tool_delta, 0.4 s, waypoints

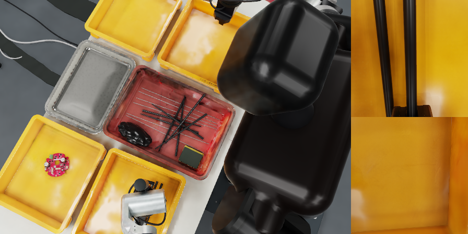R 187 948 606, 2 100 2, 50 -3 87, 45. L -91 1078 -57, 0 100 0, -93 0 37, 7. Camera 1104, 0 97 22, 100 0 0

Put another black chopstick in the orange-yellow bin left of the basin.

L500499491500500501515
